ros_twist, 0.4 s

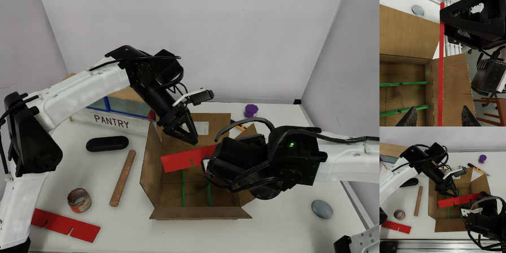R 208 -154 260, 87 -6 -49, -48 -27 -83, 43. L 232 -26 267, -39 -69 -61, -87 5 50, 49. Camera -183 -18 678, 74 0 -67, 2 -100 2

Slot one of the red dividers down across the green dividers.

right_twist: {linear: {x: 0.001, y: -0.001, z: 0.001}, angular: {x: -0.01, y: -0.01, z: 0.00}}
right_gripper: {position: 0.033}
left_twist: {linear: {x: -0.002, y: -0.014, z: -0.006}, angular: {x: -0.02, y: -0.02, z: 0.01}}
left_gripper: {position: 0.050}
